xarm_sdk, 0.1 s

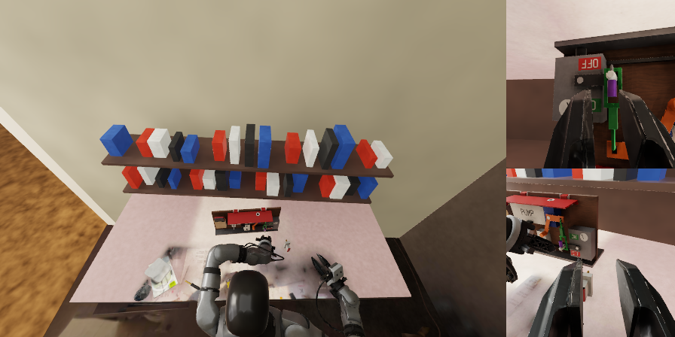R 236 -267 183, 85 53 -4, 53 -85 -1, 23. L 360 -63 86, 76 -10 -64, 13 99 -1, 19. Camera -69 12 1021, 70 1 -72, 4 -100 3
right.set_servo_cartesian([235.5, -266.7, 183.1, -166.1, -87.7, 18.1])
right.set_gripper_position(250)
left.set_servo_cartesian([359.9, -63.2, 86.5, -179.0, 50.4, 173.6])
left.set_gripper_position(206)

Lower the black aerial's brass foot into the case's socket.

right.set_servo_cartesian([235.6, -266.6, 183.1, -167.0, -87.7, 19.0])
right.set_gripper_position(260)
left.set_servo_cartesian([359.1, -62.5, 87.1, -178.3, 50.2, 174.6])
left.set_gripper_position(214)
